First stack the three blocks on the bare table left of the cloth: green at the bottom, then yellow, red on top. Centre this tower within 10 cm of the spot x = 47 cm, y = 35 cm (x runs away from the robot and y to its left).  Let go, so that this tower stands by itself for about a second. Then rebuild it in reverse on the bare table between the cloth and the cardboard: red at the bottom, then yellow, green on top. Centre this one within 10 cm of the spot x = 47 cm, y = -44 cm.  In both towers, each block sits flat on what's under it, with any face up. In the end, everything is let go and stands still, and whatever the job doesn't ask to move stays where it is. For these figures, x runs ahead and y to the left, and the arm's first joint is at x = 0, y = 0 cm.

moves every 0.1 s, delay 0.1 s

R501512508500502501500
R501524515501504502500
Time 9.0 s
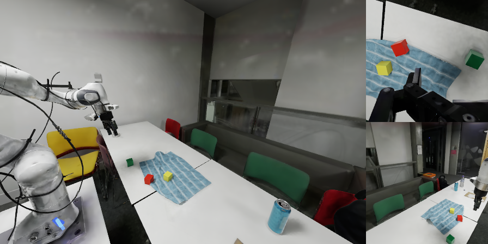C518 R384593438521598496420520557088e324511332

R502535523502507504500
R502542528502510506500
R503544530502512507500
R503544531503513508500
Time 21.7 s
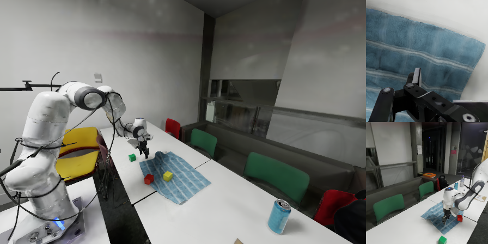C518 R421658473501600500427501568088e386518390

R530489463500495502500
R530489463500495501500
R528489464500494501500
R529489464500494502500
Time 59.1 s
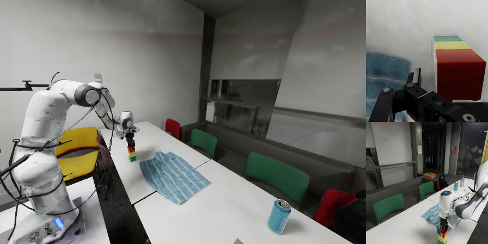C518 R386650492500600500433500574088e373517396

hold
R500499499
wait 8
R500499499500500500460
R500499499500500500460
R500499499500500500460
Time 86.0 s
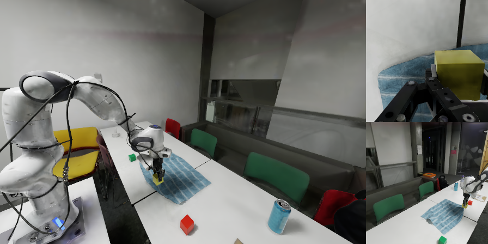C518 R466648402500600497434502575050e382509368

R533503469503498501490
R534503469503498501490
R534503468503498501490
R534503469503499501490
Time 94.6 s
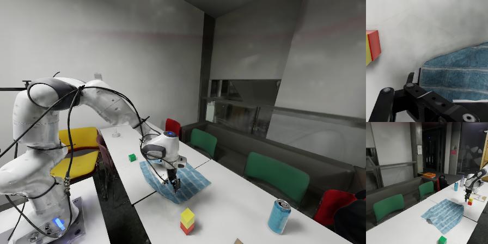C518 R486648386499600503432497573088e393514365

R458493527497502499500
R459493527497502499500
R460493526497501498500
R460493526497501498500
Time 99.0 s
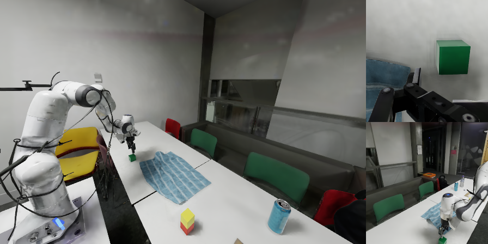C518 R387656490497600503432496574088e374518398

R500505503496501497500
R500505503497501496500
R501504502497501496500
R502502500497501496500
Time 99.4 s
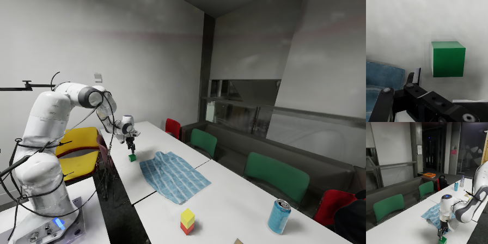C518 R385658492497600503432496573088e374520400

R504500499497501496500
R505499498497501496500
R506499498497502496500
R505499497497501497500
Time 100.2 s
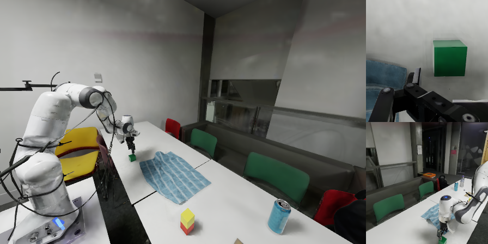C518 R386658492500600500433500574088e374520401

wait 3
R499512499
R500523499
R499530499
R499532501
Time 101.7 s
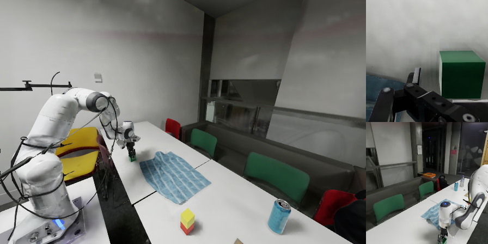C518 R386671490500600498433502574088e376526407

R499511506
R500508506
R500506506
R500504506
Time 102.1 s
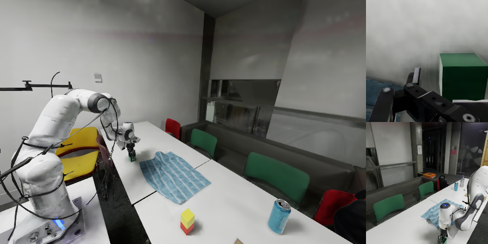C518 R386674490500600498433502574088e377528408

R499503506
R499502506
R499502505
R500503504
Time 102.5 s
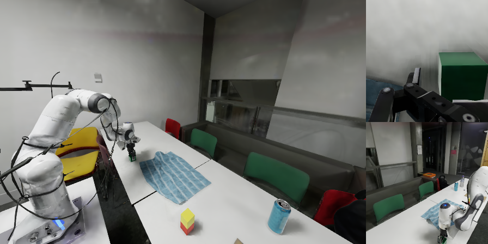C518 R386674491500600499433501574088e377528409

R500502502
hold
hold
hold
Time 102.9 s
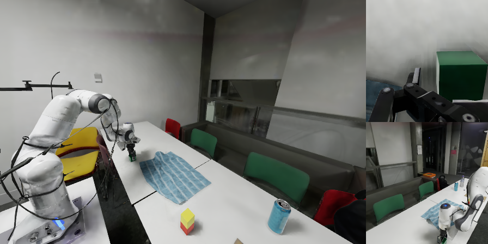C518 R386674492500600500433500574088e377528409

hold
R500499500500500500460
R500499500500500500460
R500499500500500500460
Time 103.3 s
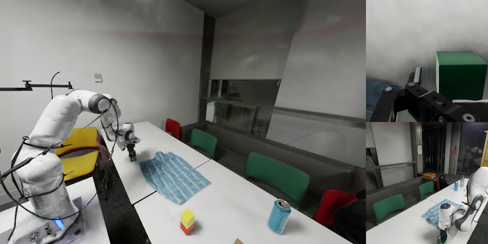C518 R386675492500600500433500574080e377528409

R500499499500500500460
R500499499500500500460
R500499499500500500460
R500499499499500500460
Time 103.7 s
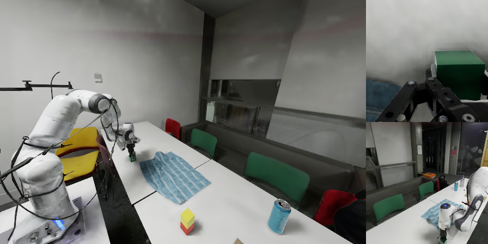C518 R386674492500600500433500574050e377528409

R500499499499500500460
R500485499499500500460
R500471499
R503458495
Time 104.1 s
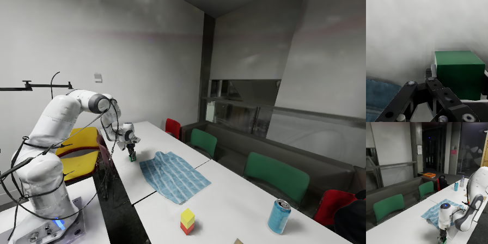C518 R386674492500600501433500574050e377528408

R504449490
R509450480
R513455471
R519466460499499503490
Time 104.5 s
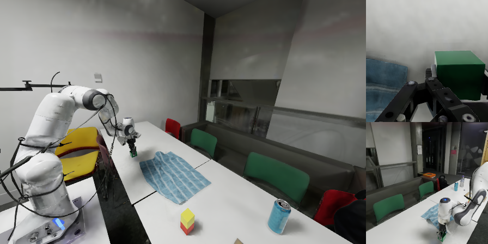C518 R389662493502600501434501575050e375522403

R523475453499498503490
R522481452499498503490
R522486452499498503490
R522488453499498503490
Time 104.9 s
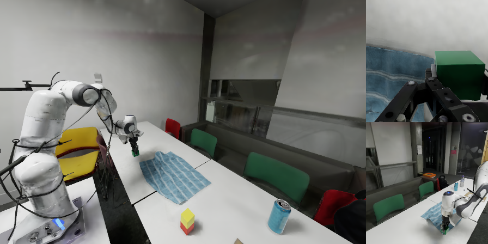C518 R398655483502600500434501575050e374516395

R521490455500498502490
R522490456
R523491456
R523491458
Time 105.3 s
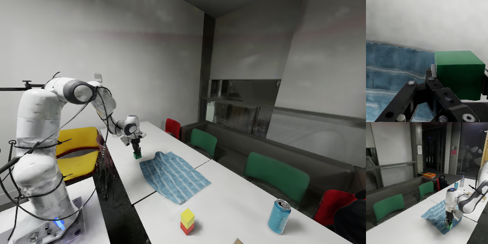C518 R407653472502600499434502575050e374513389

R525491457
R526491457
R525492459
R525492459
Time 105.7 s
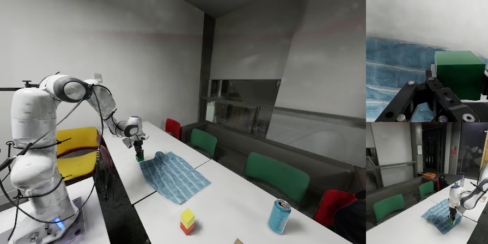C518 R415652462501600499434502575050e374511384

R525492459
R524492460
R525492460
R525492459
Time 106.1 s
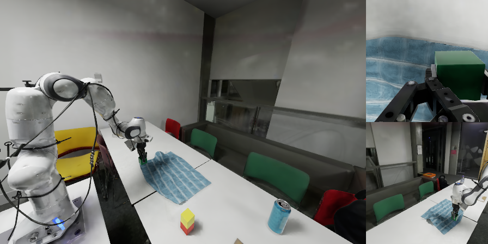C518 R426650450501600498434502575050e374509379

R524492461
R525493461
R525493461
R524493462
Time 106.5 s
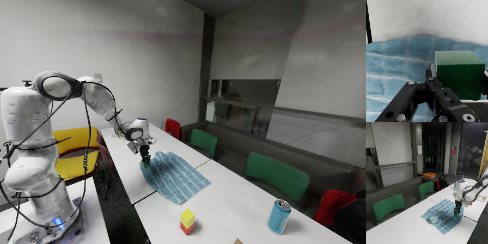C518 R435649440501600498434502575050e374508375

R524493461
R524493461
R522493462
R523493462
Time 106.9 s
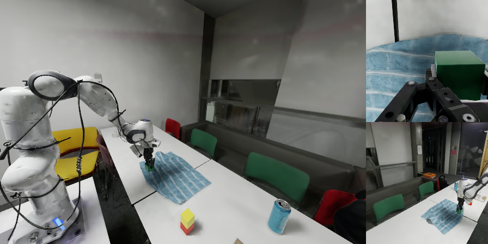C518 R445647429502600499434502575050e375507372

R523493462501499502490
R522493463501499502490
R524492464501498503490
R525491464501498503490
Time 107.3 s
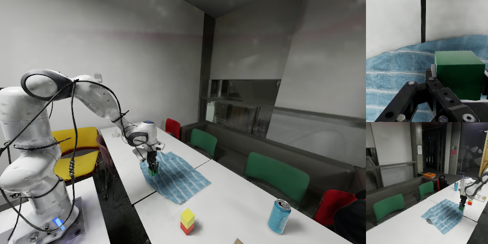C518 R454646418502600499435503576050e376507369

R526491466502498503490
R527492466502498503490
R528493466502498503490
R527495468502498503490
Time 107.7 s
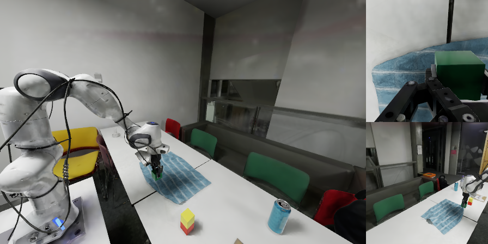C518 R463644406502600499434503576050e377507367

R529496469502498503490
R530498469502498503490
R529499470502498503490
R530499469502498503490
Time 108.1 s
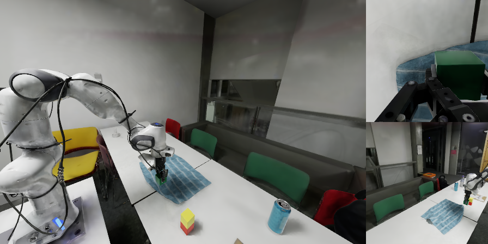C518 R471642396503600499434503575050e380508365

R531499468502498503490
R531499469502498503490
R532499469502498503490
R532499469502498503490
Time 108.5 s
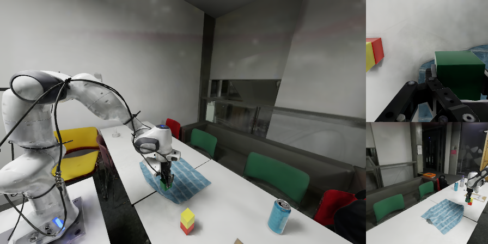C518 R480641385503600498435503575050e384509364

R532499471502498503490
R532499470503498503490
R533499469503498503490
R533500470503498503490
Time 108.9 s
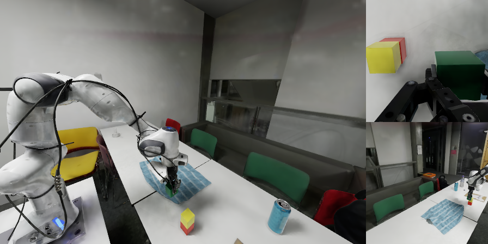C518 R490639375503600498435504576050e389511362

R533500470503498503490
R533501471503498503490
R524502481503498503490
R523503483503498503490
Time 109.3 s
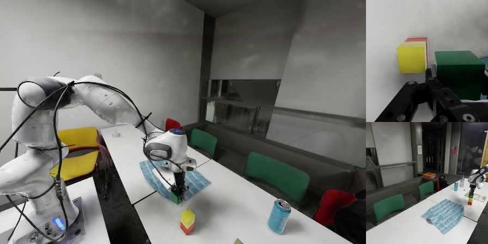C518 R498638364502600497435504576050e394514361

R521504486503498503490
R520504486503498502490
R516504489504498502490
R513507491504498502490
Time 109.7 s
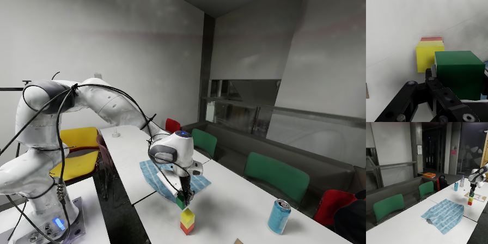C518 R504638359502600497435504576050e398516360

R511508493504498502490
R510509495504498502490
R509509496504498502490
R508508496503498502490
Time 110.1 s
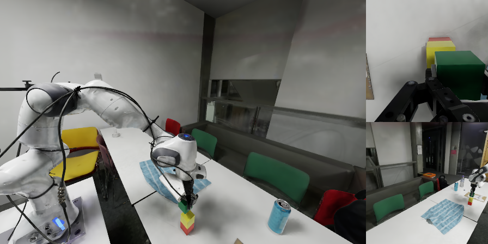C518 R507640356502600497435503576050e401518359

R508508496503498502490
R508507496503498502490
R507506496504498502490
R505505498504498502490
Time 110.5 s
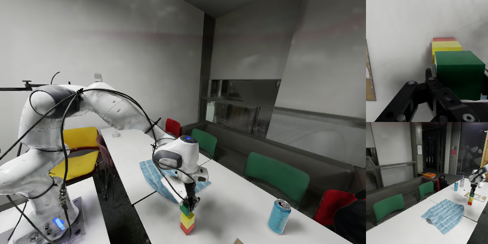C518 R509641354501600497435503576050e403520359

R503504500504498502490
R502503501504498502490
R501502503504498502490
R501502503504498502490
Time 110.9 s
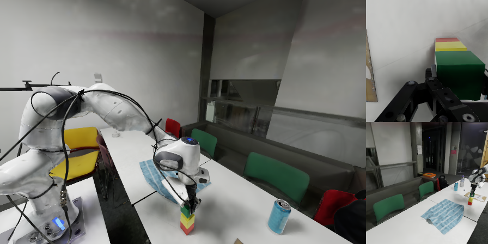C518 R509642353501600497435503576050e404520359

R502502502503498501490
R502502501
hold
hold
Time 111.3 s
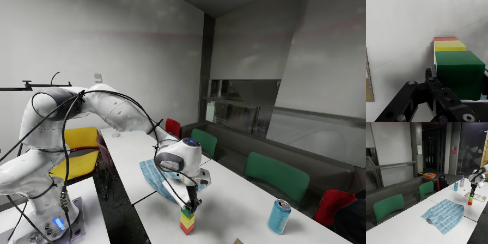C518 R510642353500600500433500575050e405521359

R499500502
R499499502
hold
hold
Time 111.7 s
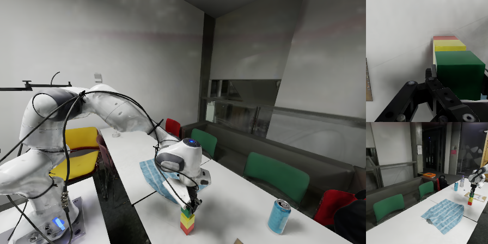C518 R510643354500600500433500574050e405521358

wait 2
R499504499
R499508499
R499511499
R500514499
R500515499
R501515500
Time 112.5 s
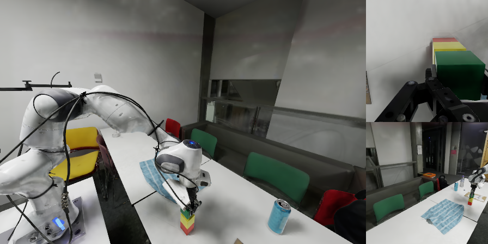C518 R509645354499600500433499574050e406522358

R503514500
R503513500
R503509500
R503507500
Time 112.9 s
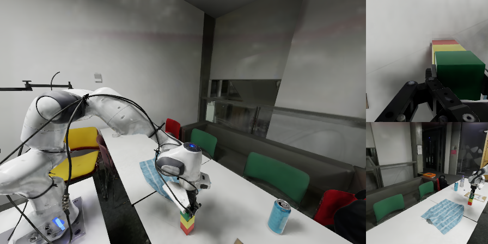C518 R509647354498600500433499574050e407523358

R503504500
R503503500
R503503500
R503503500
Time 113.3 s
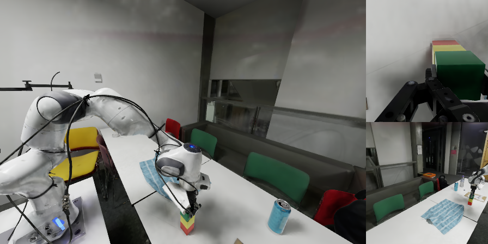C518 R509648354498600500433499574050e407523358

R502503500
R500503500
R499502500
R498501500
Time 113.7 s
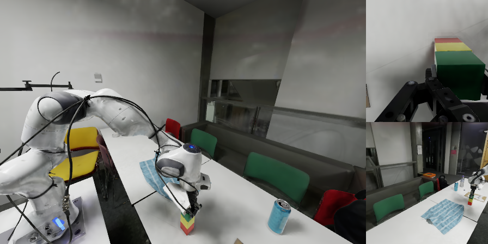C518 R510649354500600500433500575050e408524358

hold
R498500500
R498500500
R498500500
R498500500
R498500500
R498500500
R498500500
R498500500500500500538
R498500500500500500538
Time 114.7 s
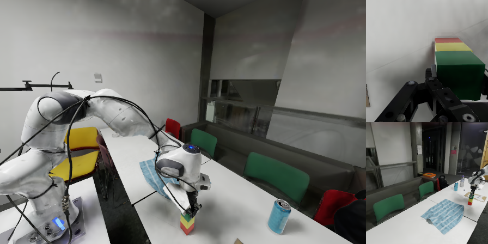C518 R510649354500600500433500574050e408524358

R498500500500501501538
R500498500500501500531
R502483500500501500522
R503469500500500500513
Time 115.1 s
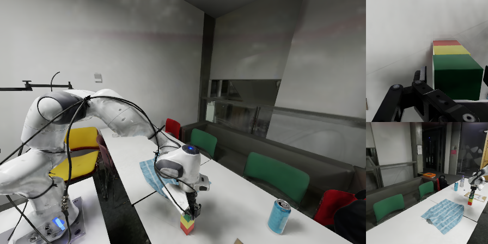C518 R509650354500600500433500574079e407523358

R502450500
R500436499
R500435498
R500439497
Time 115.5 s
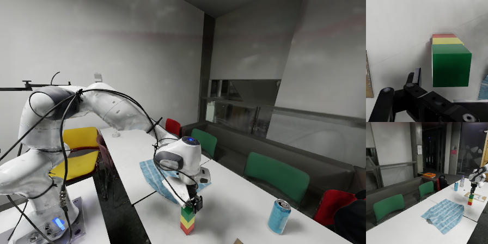C518 R510641354501600501433500574088e404520358

R500460495
R500479494497501502500
R501493493497501502500
R501500492497501502500
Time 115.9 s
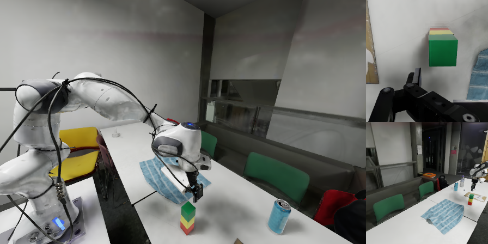C518 R510625356502600503433499574088e397515357

R501501492497501502500
R501501492497501502500
R502500493497501502500
R503500496497501502500
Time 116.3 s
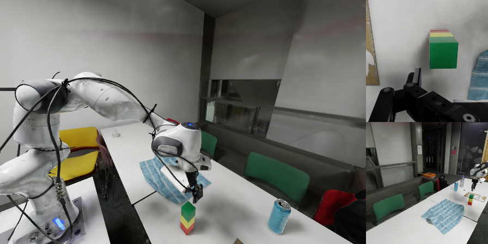C518 R509625355501600502433499574088e397515357

R504500499
R505500501
R504500502
R502500501
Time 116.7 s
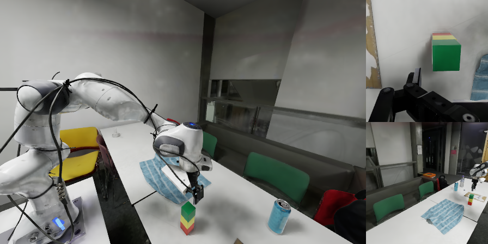C518 R509625353500600500433500575088e398516357

hold
hold
hold
hold
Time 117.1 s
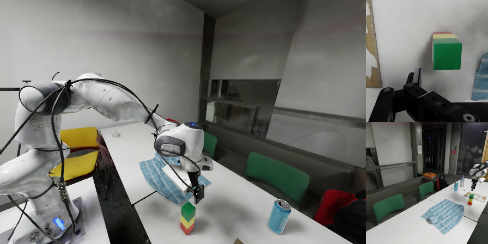C518 R510625354499600500434500575088e399517358

hold
hold
hold
hold
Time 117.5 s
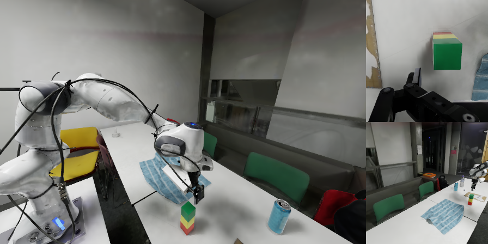C518 R510625353499600500434500575088e399517358

hold
hold
hold
hold
